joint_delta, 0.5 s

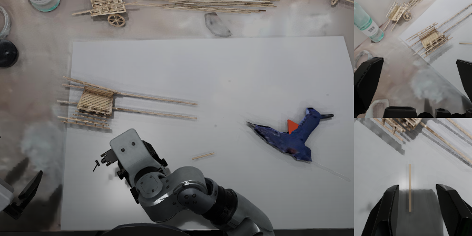R joints -42 -6 43 -18 84 65 -73, 219 54 50, 52 33 -79, 54 -84 1, 38. L joints 23 33 60 -53 -22 36 -66, 185 231 182, 78 -41 -48, -60 -72 -35, 81. Camera 150 6 876, 16 -4 -99, 4 -100 5

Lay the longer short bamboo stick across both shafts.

R505503523519451476539482 L500500500500500500500501
